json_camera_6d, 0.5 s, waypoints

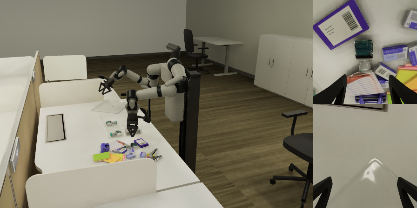R -448 -100 2249, -64 76 -10, -48 -29 83, 89. L -144 178 1675, -2 94 33, 7 33 -94, 55. Base. Camera 845, 0 -94 -34
{"right": {"position": [-0.448, -0.100, 2.249], "rotation": [-0.602, -0.579, -0.550, -0.477, -0.292, 0.829], "gripper": 0.089}, "left": {"position": [-0.144, 0.178, 1.675], "rotation": [0.997, -0.006, 0.071, 0.069, 0.330, -0.941], "gripper": 0.055}, "base": [0.000, 0.000, 0.000]}

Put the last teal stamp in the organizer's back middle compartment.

{"right": {"position": [-0.448, -0.100, 2.249], "rotation": [-0.608, -0.576, -0.546, -0.476, -0.286, 0.831], "gripper": 0.089}, "left": {"position": [-0.140, 0.179, 1.679], "rotation": [0.998, -0.020, 0.060, 0.064, 0.336, -0.940], "gripper": 0.056}, "base": [0.000, 0.000, 0.001]}
